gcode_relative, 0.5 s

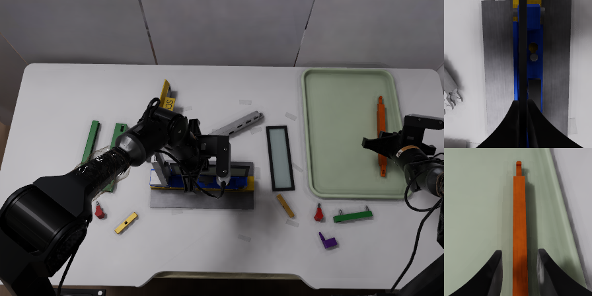R 425 -423 54, 70 -7 -71, -10 -99 0, 26. L 312 41 114, 0 -27 -96, -100 2 0, 5. Camera 32 2 929, 37 0 -93, 2 -100 1

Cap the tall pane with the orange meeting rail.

T1 G91 G1 X5.6 Y-0.5 Z-5.3
T2 G91 G1 X0.3 Y0.1 Z-0.6 A0.1 B0.4 C0.2 S0.0
